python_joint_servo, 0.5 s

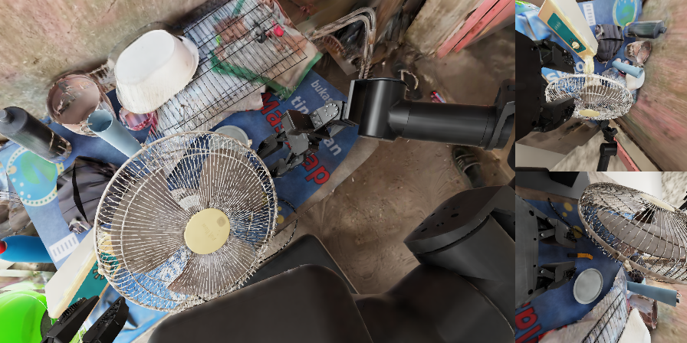R joints -9 -76 37 -115 -37 12 37, 351 -199 48, 18 72 -67, 96 -26 -3, 34. L joints 51 47 66 -149 103 67 -8, 254 223 228, 44 -65 -61, -49 -75 44, 59. Camera 157 -37 793, 24 -17 -95, -57 -82 1
right.servo_j([-0.160, -1.328, 0.650, -2.002, -0.650, 0.206, 0.648])
right.gripper.move(0.034)
left.servo_j([0.889, 0.824, 1.155, -2.595, 1.791, 1.172, -0.140])
left.gripper.move(0.059)

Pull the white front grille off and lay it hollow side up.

right.servo_j([-0.008, -1.588, 0.656, -2.035, -1.037, -0.022, 0.591])
right.gripper.move(0.045)
